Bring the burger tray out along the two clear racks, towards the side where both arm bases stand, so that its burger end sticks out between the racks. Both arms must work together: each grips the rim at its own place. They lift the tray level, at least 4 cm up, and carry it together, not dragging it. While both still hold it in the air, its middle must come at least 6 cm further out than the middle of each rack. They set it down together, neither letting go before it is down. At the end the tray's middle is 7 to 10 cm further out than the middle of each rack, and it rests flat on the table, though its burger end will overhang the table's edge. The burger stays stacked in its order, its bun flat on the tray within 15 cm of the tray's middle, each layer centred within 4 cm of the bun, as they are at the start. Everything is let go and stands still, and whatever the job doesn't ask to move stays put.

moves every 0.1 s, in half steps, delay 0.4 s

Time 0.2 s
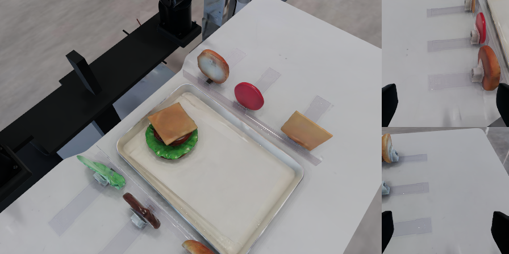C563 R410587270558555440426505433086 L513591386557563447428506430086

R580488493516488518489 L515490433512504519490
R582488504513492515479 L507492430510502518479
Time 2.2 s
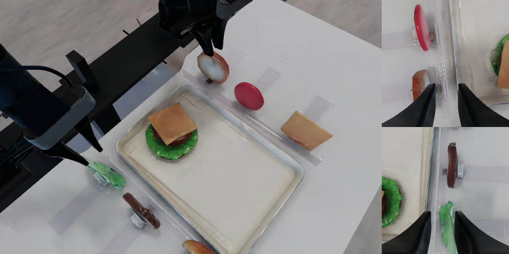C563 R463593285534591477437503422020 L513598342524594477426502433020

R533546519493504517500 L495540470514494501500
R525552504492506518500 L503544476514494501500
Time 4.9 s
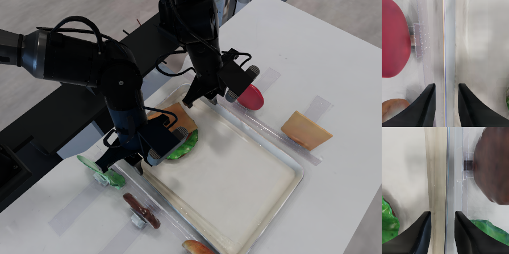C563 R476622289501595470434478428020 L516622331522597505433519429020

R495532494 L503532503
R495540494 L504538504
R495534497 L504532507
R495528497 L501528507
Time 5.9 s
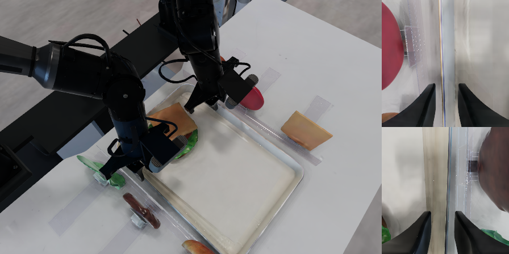C563 R476628287501595469435477428020 L517629331522597505431519430020

R493514498 L498514507
R493508498 L498508507
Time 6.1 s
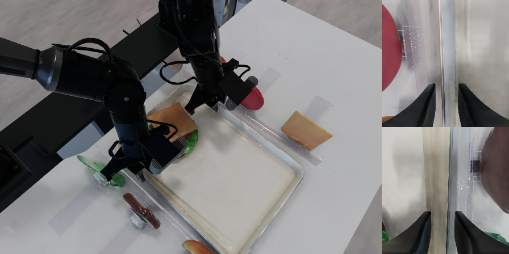C563 R476630287501595469435477428020 L517630331522597505431519430020

R494506500 L498506507
R494504500 L500506506
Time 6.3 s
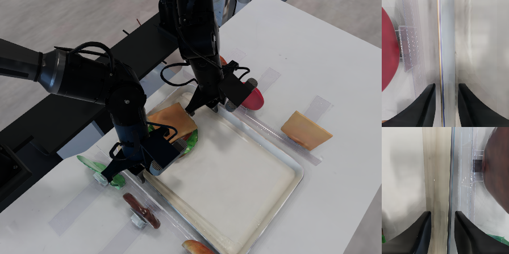C563 R476632287501595469435477428020 L517632331522597505431519430020

R494504500 L498506507
R494504500 L498504507
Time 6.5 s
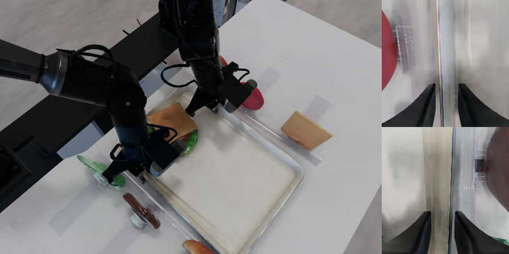C563 R476633287501595469435477428020 L517632331522597505431519430020

R494504500 L498504507
R494504500 L498504507
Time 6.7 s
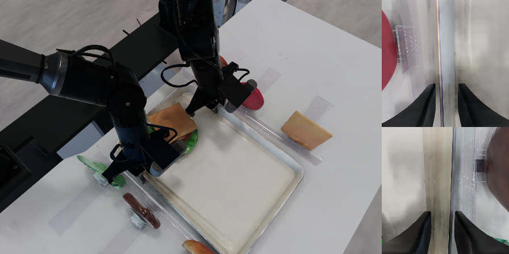C563 R475633287501595469435477428020 L517633331522597505431519430020

R496504498 L498504507
R497502500 L498504507
L498504507
L498504507
L498504504
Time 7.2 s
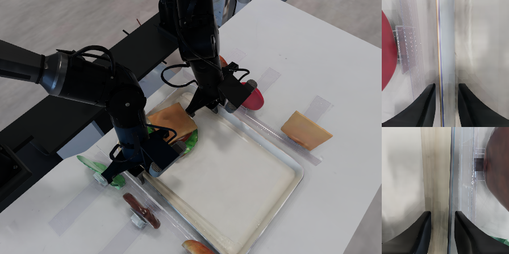C563 R475633287500595469434477428020 L517633331522597505431519430020

hold
hold
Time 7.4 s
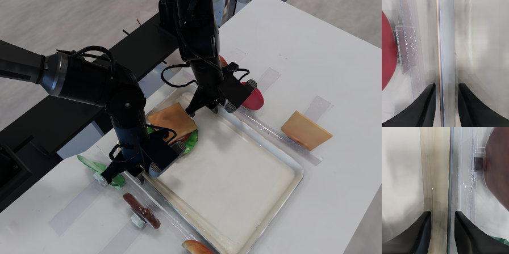C563 R475633287500595469434477428020 L517633332522597505432519430020

hold
R500500500500500500479 L500500500500498500480
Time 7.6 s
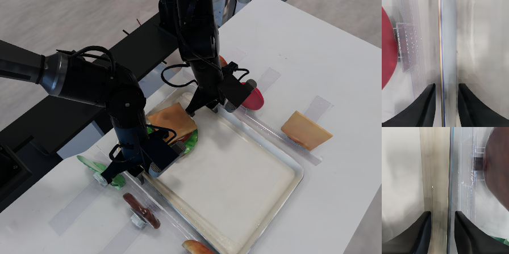C563 R475633287500595469434477428020 L517633332522597505432519429020

R500500500500500500479 L500500500500498500480
R501500501500500500491 L499500499500500500492
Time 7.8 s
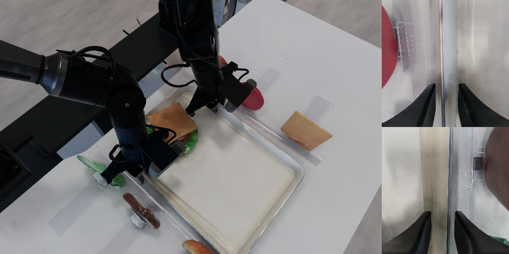C563 R475633287500595469434477428020 L517633332522597505432519429020

R501500501500498500491 L500500500500500500492
R500500500500498500491 L500500500500500500492
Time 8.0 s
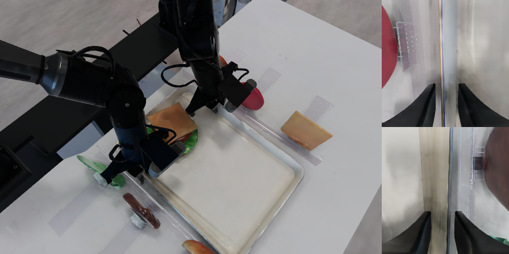C563 R475633287500595469434477428015 L517633332522597505432519429014

hold
hold
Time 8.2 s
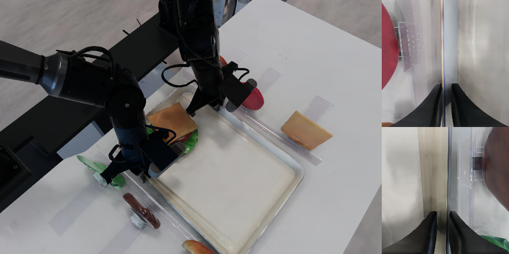C563 R475633287500595469434477429010 L517633332522597505433519429008

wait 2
R500488500 L500488500
R500478500 L500476500
R500456500 L500456500499500499492
R501436501499498499491 L499436499
R497422505 L494424503
R491422508 L490422507
R481434517 L479434516
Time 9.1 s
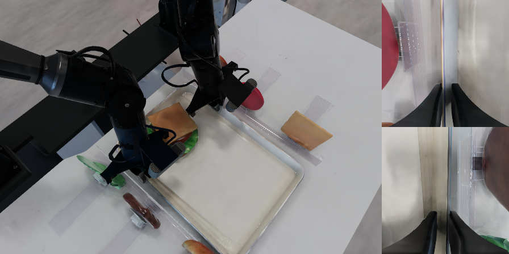C563 R475632287501595469434477429010 L517633332522597506433519428008

R473446524 L472446523
R458462537499498501491 L455462537499500499492
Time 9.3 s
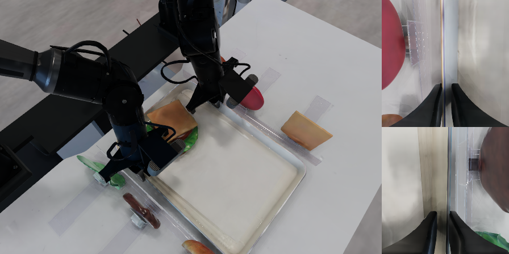C563 R475628287501595469434478428010 L517628332522597505433519428008

R448474550 L442474552499498499492
R437486559 L433486560
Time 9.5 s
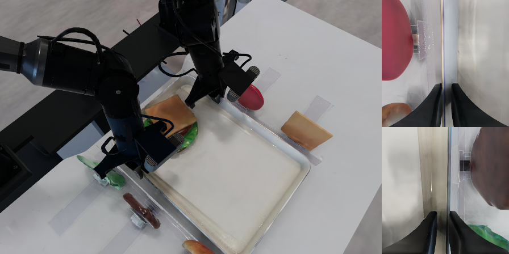C563 R474623288502595469434478428009 L516623333522597505434519428008

R436492560499498501491 L430492560500498500492
R454492541 L453492540
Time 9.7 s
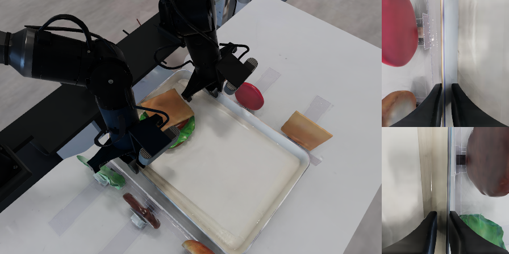C563 R473621289502595469434478428009 L515621335523597505434519428008

R466494531 L463494531
R472496525500498500491 L469496525
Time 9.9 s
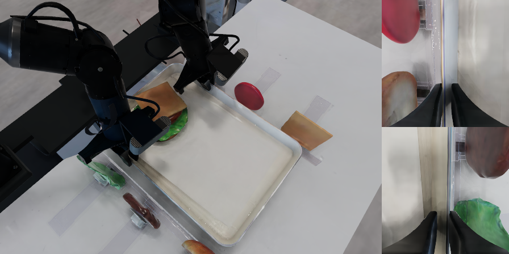C563 R467620294502595468435477427009 L509620341523597505435519426008

R475502523 L471502521
R476508519 L475508517
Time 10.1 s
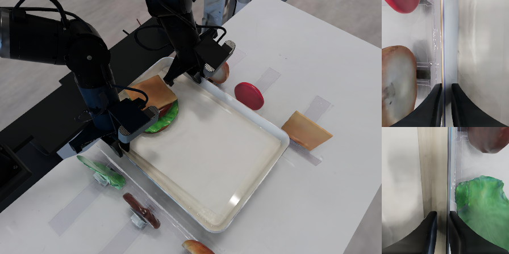C563 R463620299502595468435477427009 L504620345523597505435519426008

R487524512 L484524509
R491534508 L490534504
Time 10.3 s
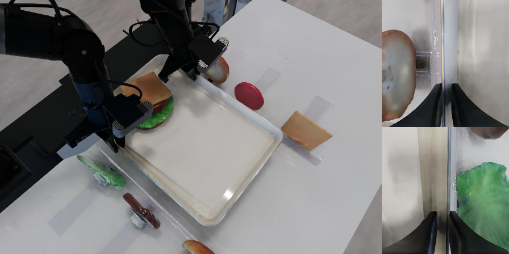C563 R461620300503595468436477427009 L502620347523597505436519426008

R496528504 L494530500
R499526501 L499528499
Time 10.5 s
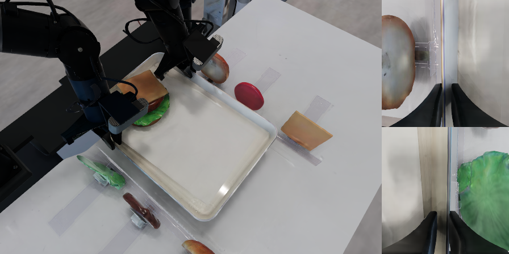C563 R459622302503595469436477427009 L500621349523597506436520426008

R500524500 L500524497
R501522499 L502522496
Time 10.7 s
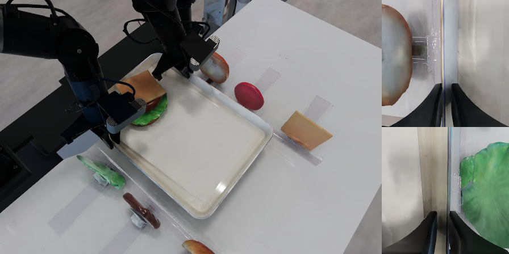C563 R458624303503595469436478426009 L499623350522597506436519426008

R501518499499500501491 L500520497
R501510499 L502512496
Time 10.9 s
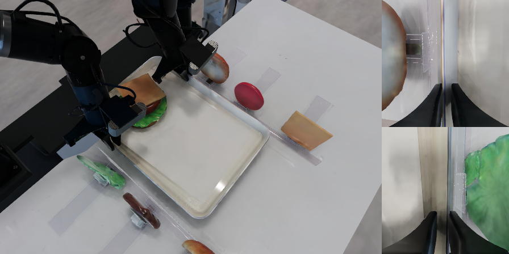C563 R458627303502595469436478426009 L499627350522597506436519426008

R501508499 L502510496
R500510500 L500510494
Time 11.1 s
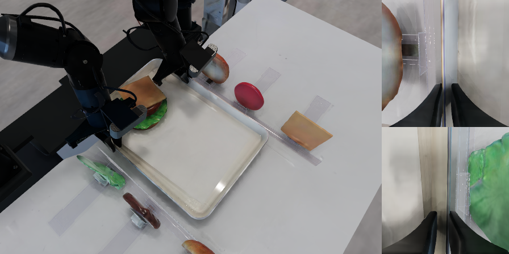C563 R458630303503595469436478426009 L499629350522597505436519426008

R501512499 L500512494500502500493
R501512499 L500512494
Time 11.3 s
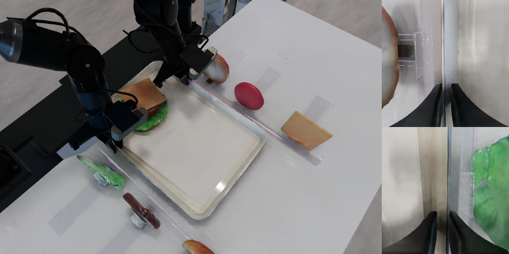C563 R458631303502595470436478426009 L498631350522597506436519426008

R501506499 L502508496
R500506500 L500504497
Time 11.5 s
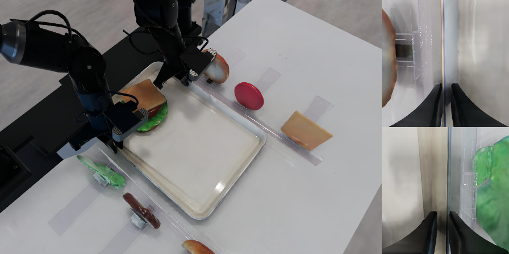C563 R458632303502595470436478426009 L498632350522597506436519426008

R500506500 L501504499
R500506500 L501504499
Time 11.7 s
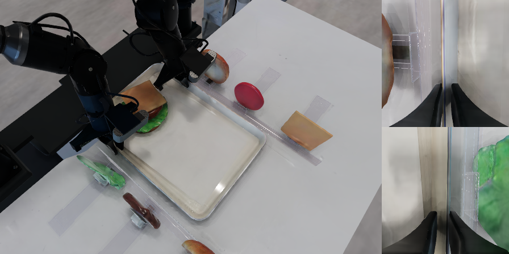C563 R458633303502595469436478426009 L499633350522597505436518426008

R499506499
R499506499
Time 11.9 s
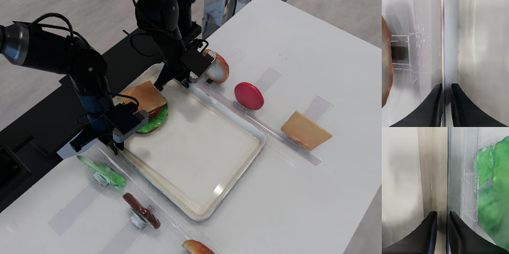C563 R458633303502595469436478426009 L499633350522597505436518426008

R500506500
R500506500
R500506500500498503514 L500504497501500499514
R500506500500498503509 L500504497501500499510
R500478500499498501506 L500474497501500499507
R500446500 L499442496
R501410501 L496408496
R504388507 L493390498
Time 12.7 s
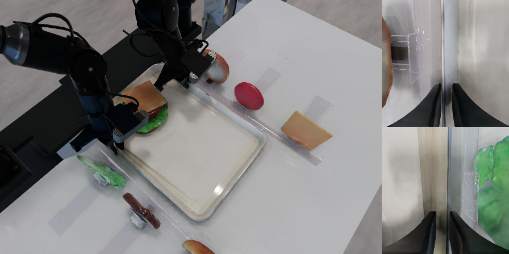C563 R458633303502595469436478426015 L499634350522597506436519426014

R501416510 L490420504
R497454508 L491456508
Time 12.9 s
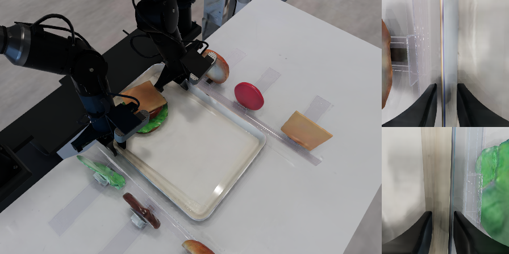C563 R458633303503595469437478425018 L499632349523597506436519426018

R494482508 L492482510
R495490507 L493490507
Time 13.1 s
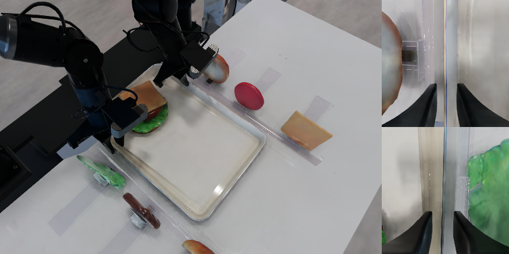C563 R459626303503595468437477426018 L499625348523597504436519425018

R497490508 L493490504
R497490508 L493490504
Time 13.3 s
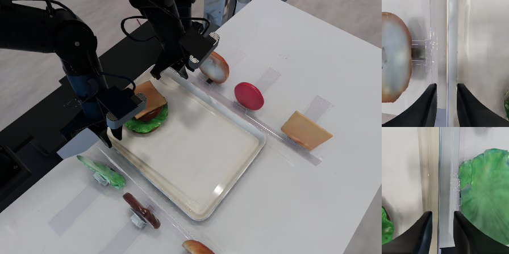C563 R459619303504595468437477426018 L499619348523597505436519425018

R497490508 L493490504
R497490508 L493490504
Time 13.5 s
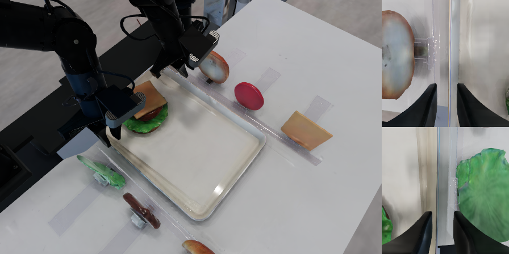C563 R459619303503595468437477426018 L499619348524597506436520425018

R498490507 L493490504
R498490507 L493490504
R498492507 L494492503
R500492506 L496496501
R500492506
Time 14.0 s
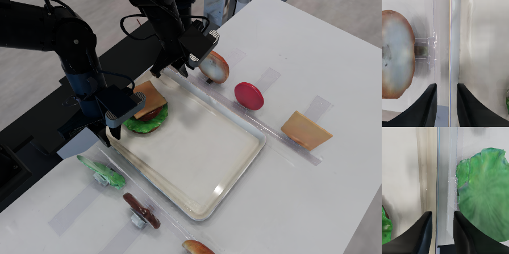C563 R459619303503595468437477426018 L499618348524597506436520425018

R500492506
R500494506
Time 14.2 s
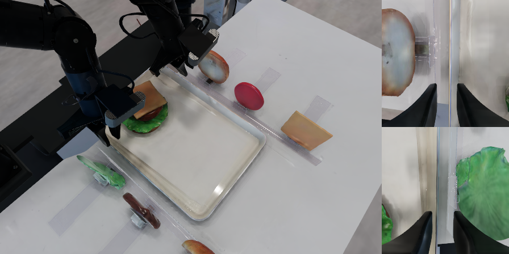C563 R459618303502595468437477426018 L498618349523597506436519426018

R500494506
R500494503
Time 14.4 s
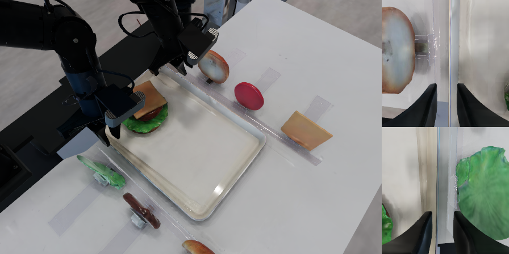C563 R459618303502595468437477426018 L498617349523597506436519426018

R500494503
R500496503
R500496503
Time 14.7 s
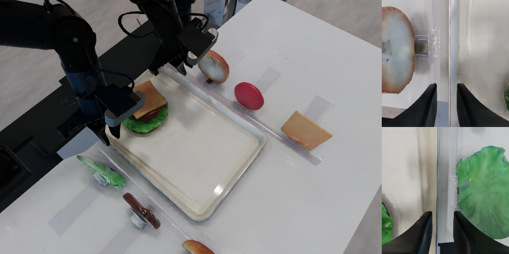C563 R459618303502595468437477426018 L498617349523597506436519426018

R500496503
R500496503
R500496503
R500496503
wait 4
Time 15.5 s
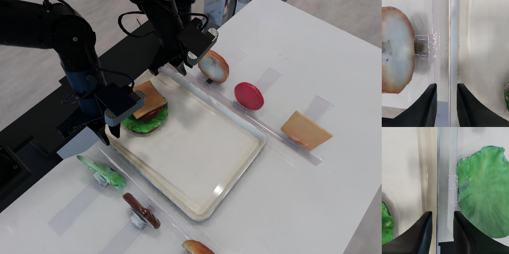C563 R459618303502595469437477426018 L498617349523597506436519426018

hold
hold
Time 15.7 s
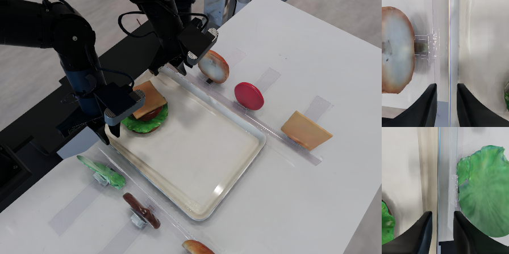C563 R459618303502595469437477426018 L498617349523597506436519426018

hold
hold
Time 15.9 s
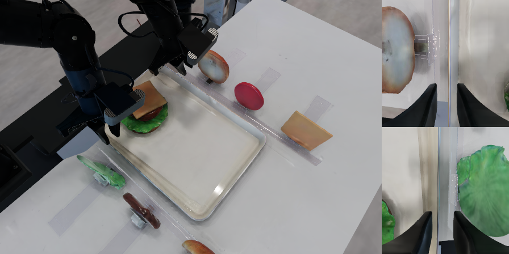C563 R459618303502595469437477426018 L498617349523597506436519426018

hold
hold
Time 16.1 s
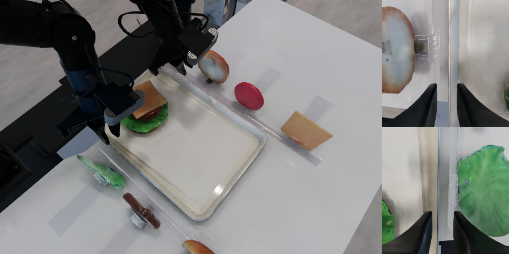C563 R459618303502595469437477426018 L498617349523597506436519426018

hold
hold
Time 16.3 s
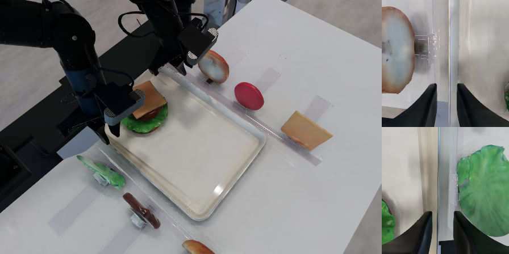C563 R459618303502595469437477426018 L498617349523597506436519426018

hold
hold
